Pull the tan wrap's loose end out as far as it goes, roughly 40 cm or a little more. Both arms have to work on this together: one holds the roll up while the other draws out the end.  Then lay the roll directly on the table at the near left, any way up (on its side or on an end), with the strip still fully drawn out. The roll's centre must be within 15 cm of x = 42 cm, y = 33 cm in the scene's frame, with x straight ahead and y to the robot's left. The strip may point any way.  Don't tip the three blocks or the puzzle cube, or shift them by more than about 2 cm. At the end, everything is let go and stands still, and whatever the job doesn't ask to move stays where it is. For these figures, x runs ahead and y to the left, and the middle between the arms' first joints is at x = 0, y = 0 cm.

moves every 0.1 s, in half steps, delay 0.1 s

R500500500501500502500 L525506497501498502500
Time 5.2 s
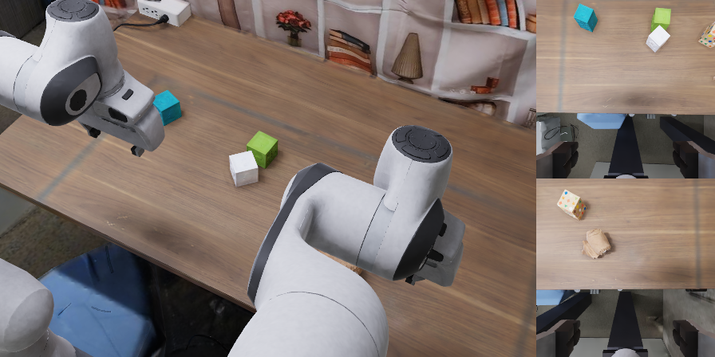C552 R547704366500600500588500453078e494617264 L436701425501600502589501455078e384617321

R502500499504500503500 L550512493
R504502498505502506500 L572518492502496504500
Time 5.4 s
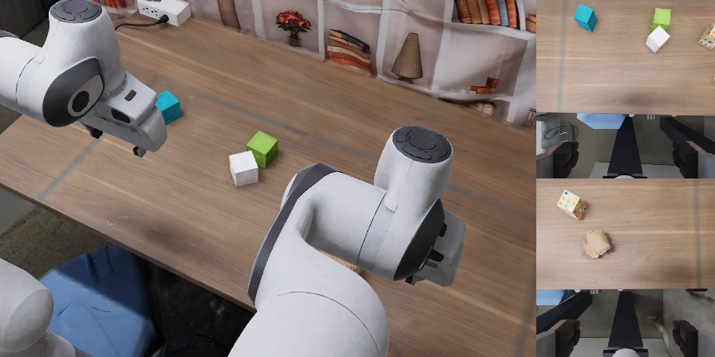C552 R547704366499600500588500453078e494617264 L439702425500600503590501456078e384617322

R504502498506502508500 L571518494502494504500
R502502499506500508500 L568516493502494504500
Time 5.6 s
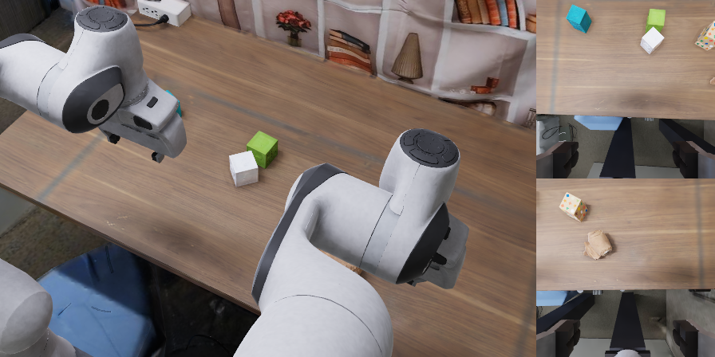C552 R548705366497600502588504452078e495617263 L446704424499600504590503457078e386615325

R500500500504500505500 L547512495
R500502500505500506500 L545512496499496503500
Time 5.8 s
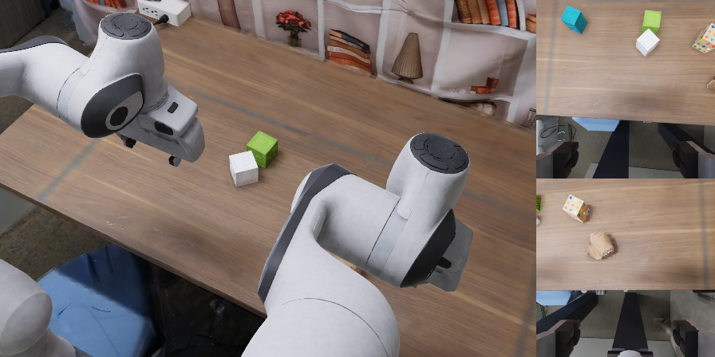C552 R548705365494600504587507452078e495617263 L454706423497600504591505459078e389614329

R502502499509502509500 L555514495500494504500
R505502497511502513500 L574518493503496505500
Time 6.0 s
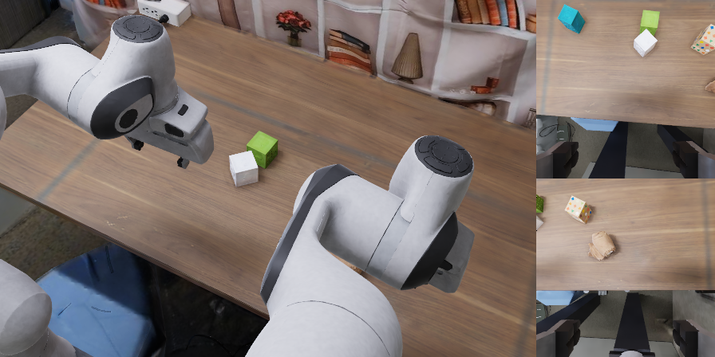C552 R548705365491599507587511451078e496618262 L459707422496600504592506461078e392613332

R503500496506500508500 L552514497
R502500499507502510500 L541512498502496504500
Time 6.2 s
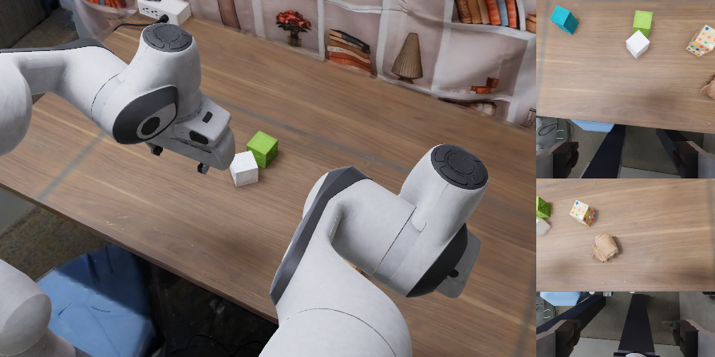C552 R549705365488599509586515451078e496618262 L464709421494600505592507461078e395612335

R502500499510502511500 L551514495500494504500
R505502497513502514500 L573520491501494506500
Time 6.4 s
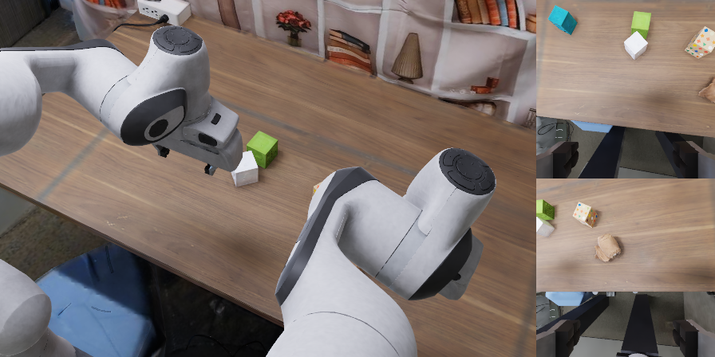C552 R549705365485598512585519451078e497618261 L468710421493600505593508463078e397611338

R504502498509502509500 L550516498
R502502499507502510500 L544512499502496504500
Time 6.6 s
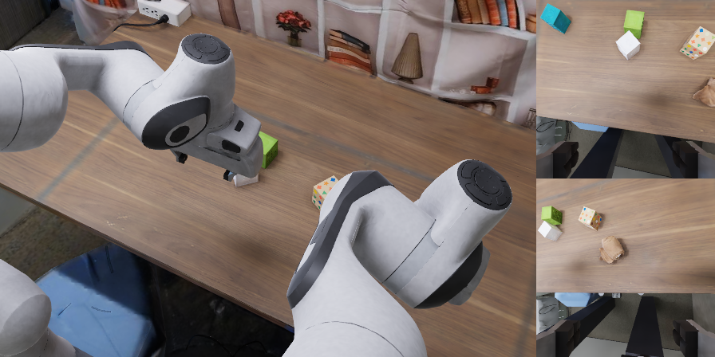C552 R550705364481597516583525451078e498618260 L476712420491600505593510465078e401611342

R504502500511502513500 L553514494502494504500
R506502499512502516500 L572522492503494505500
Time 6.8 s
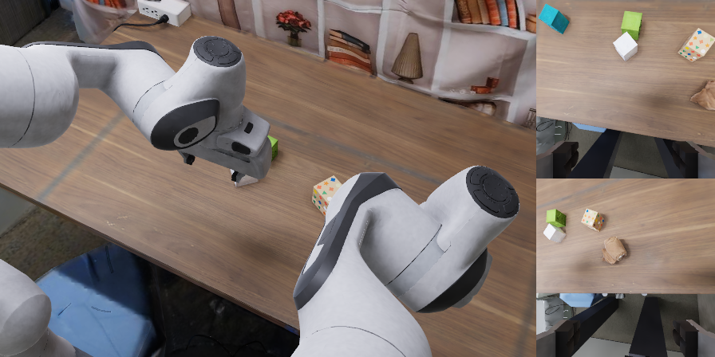C552 R550705364476595520581531451078e499618260 L482713419490599506594511467078e405611347

R504502498509500509500 L548516499
R503502501506500508500 L543512501502496504500
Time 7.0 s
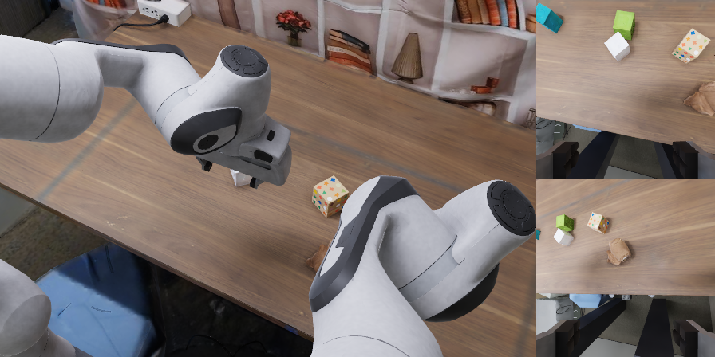C552 R551705364473593523580535452078e500618259 L487716418489599506594513468078e407611350

R504502500511502513500 L553514494503494505500
R510502497512504516500 L573524489502494508500
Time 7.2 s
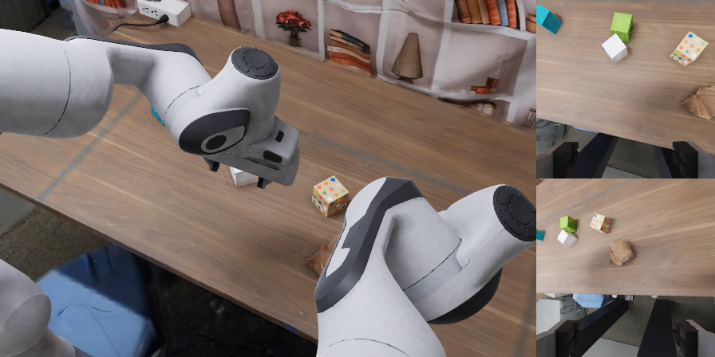C552 R551705364468591527578541452078e501619258 L493717418487599507594514470078e411612355

R505502497507502510500 L549518496500496504500
R503502501506500508500 L543512501500494504500
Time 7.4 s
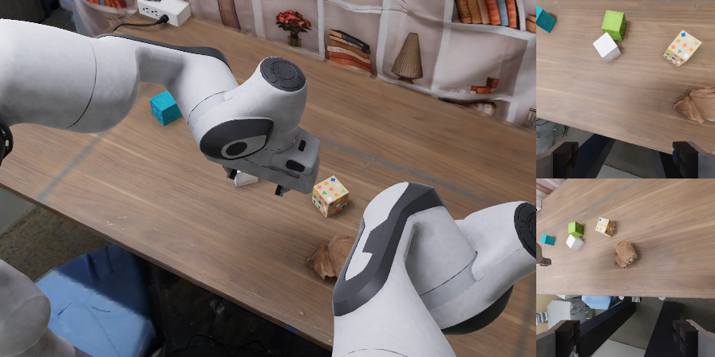C552 R552706363465589530575546453078e502619258 L499720417485599506595516472078e415613360

R503502501510502511500 L551514495503494505500
R508504498512502514500 L573524489502494508500
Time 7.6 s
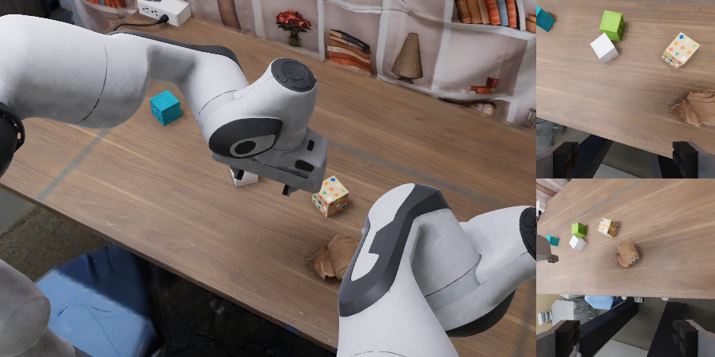C552 R552706363462586533573550454078e503619258 L504720416483598507595518474078e418615365

R504502498507500510500 L549520496501494506500
R503500501506500508500 L543516501501494506500
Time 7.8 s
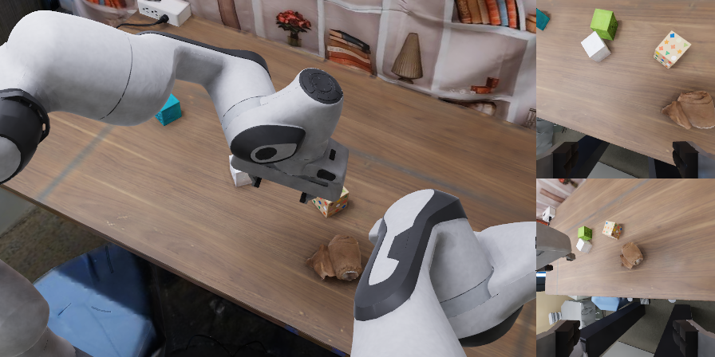C552 R553706363459584536571554455078e504619257 L509723415481598506595520476078e422616368

R505500502507502510500 L551516495503494505500
R508502498511502513500 L572526487502492508500
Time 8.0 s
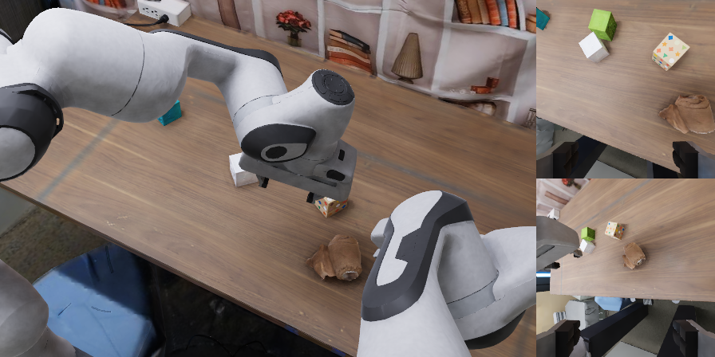C552 R553706363456581539568558456078e505619257 L515725415479598506595522479078e427619373

R504502500506500508500 L549520496501494506500
R503500501505500506500 L543516501501494506500
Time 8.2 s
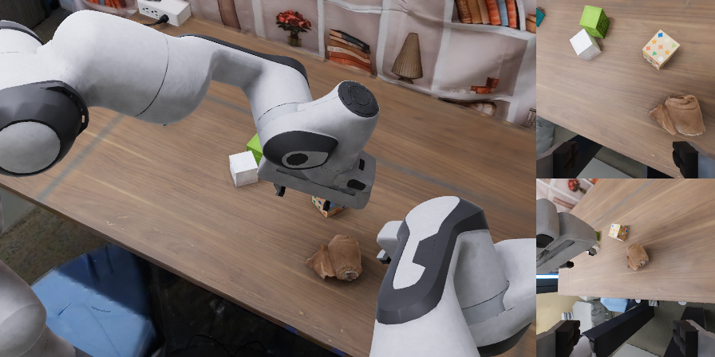C552 R554706362454578542566562457078e506619257 L522728414476597506595524481078e431623377

R503500501505502506500 L549520496501492506500
R506502499506502508500e503496510 L568530489500492509500
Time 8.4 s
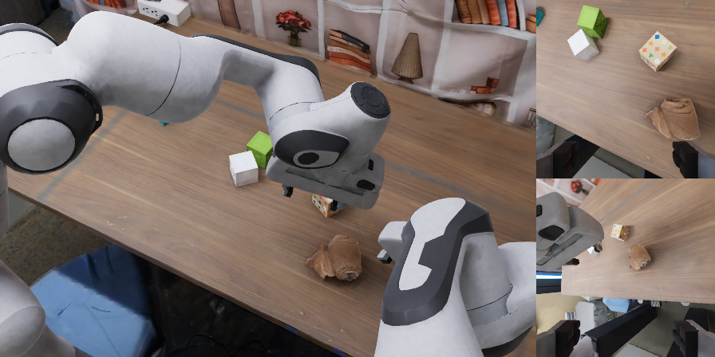C552 R554706363452576543564564458078e507619257 L526729413475597505595526484078e436627379

Re499494512 L549524496501494506500
L541518502502492508500
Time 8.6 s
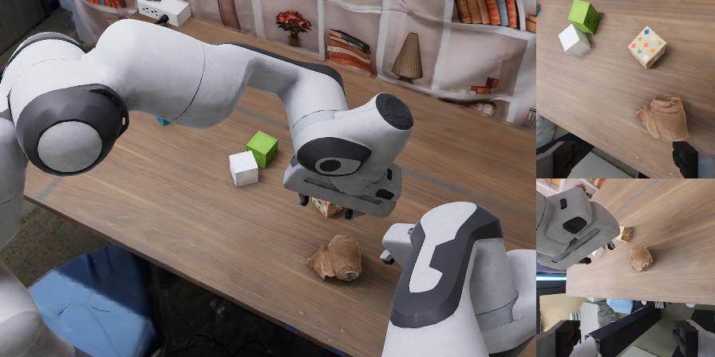C552 R554706362451575544563566459078e507619257 L531732412472596505595528486078e440630381

R503498501501500502500 L547522497503490510500
R502498499503500505500 L566536490501490511500
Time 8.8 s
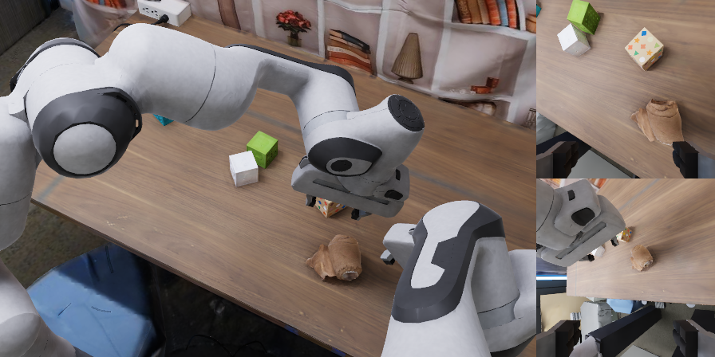C552 R554706363451575545563566459078e507618258 L536734412469595504594532490078e446636383

L548530494502492508500
L536524500500490509500
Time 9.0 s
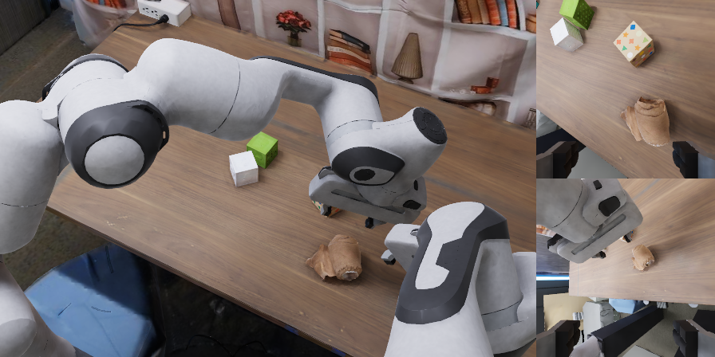C552 R555706362449573545561568460078e507618258 L542739410466594503594535493078e452642384

L537526498499486512500
L545540491500486513500
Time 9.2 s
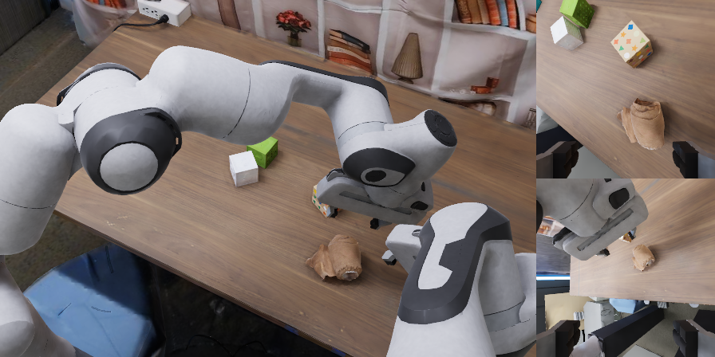C552 R555706362449573545562568460078e507618258 L544740411463593502593537496078e455646385

L539538492501490511500
L522512500500494504500
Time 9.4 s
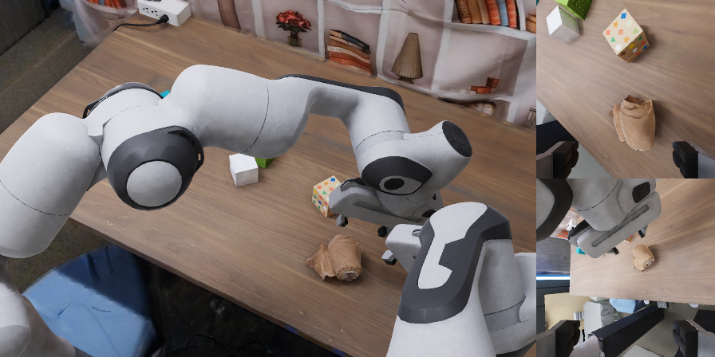C552 R555706362449573545562568460078e507618258 L549745409459591500591541501078e461654384

L510508502498494505500
L503518501497492508500
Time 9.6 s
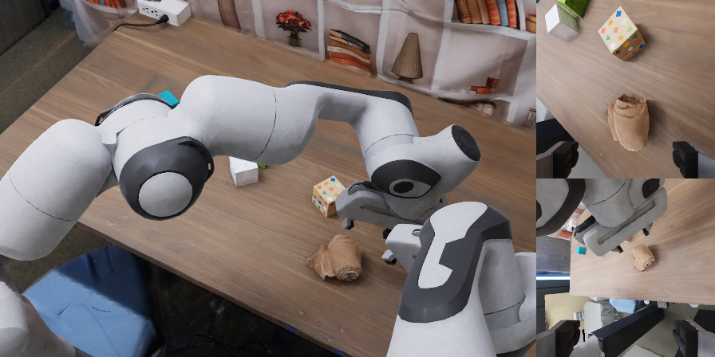C552 R555706362449573545561568460078e507618258 L550746410457590499590543503078e464659384

L507528496499492507500
L507520496501492506500
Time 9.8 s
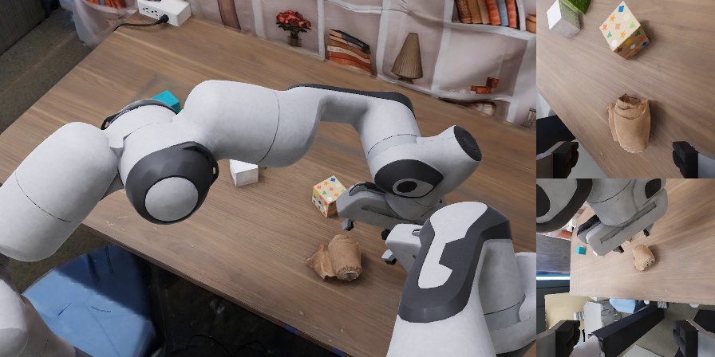C552 R555706362449573545561568460078e507618259 L550749409455589498589545505078e465661384

L504510498498494505500
L504510498498494505500
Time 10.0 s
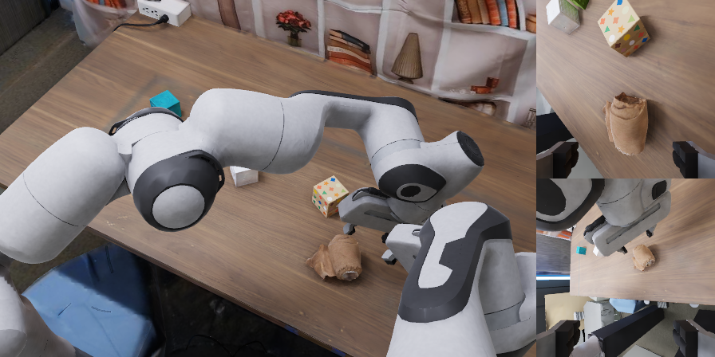C552 R555706362449573545561568460078e507618259 L551750409453588497588547507078e467664384

L504516500500494504500
L505516497500496504500
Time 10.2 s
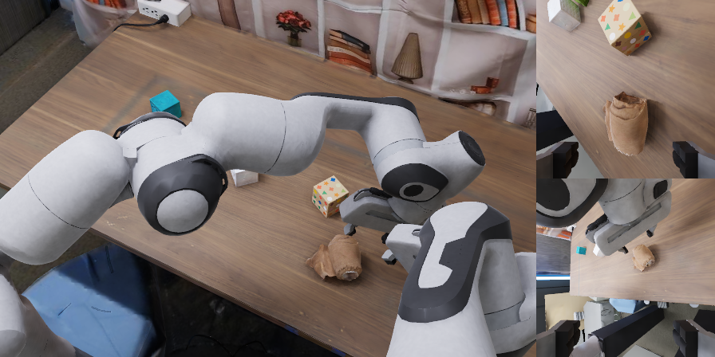C552 R555706362449573545561568460078e507618259 L551752409451587495587549510078e468667383

L505508497
hold
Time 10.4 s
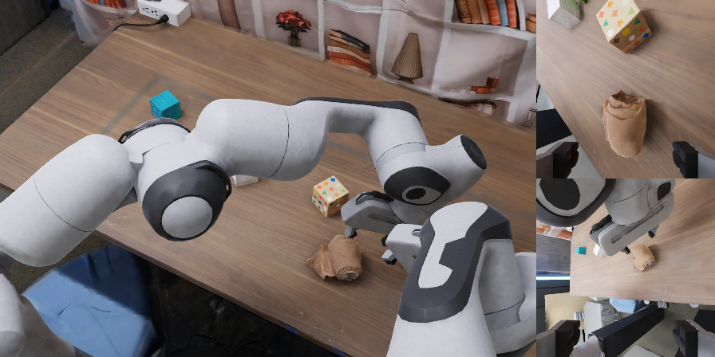C552 R555706362449573545561568460078e507618259 L552753409450587495586550510078e469669383

Re492498506
Re492498506
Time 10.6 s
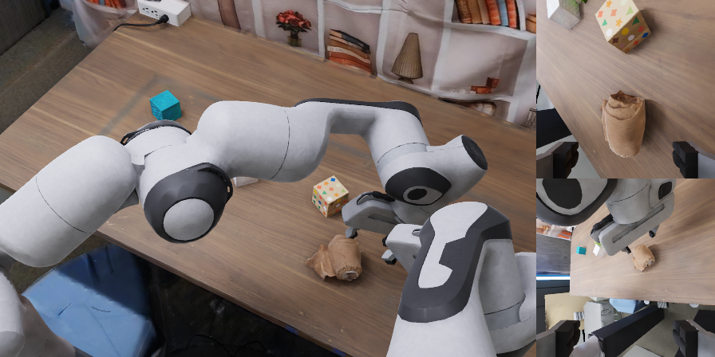C552 R555706363449573545561568460078e507618259 L552753409450587495586550510078e469670383

hold
hold
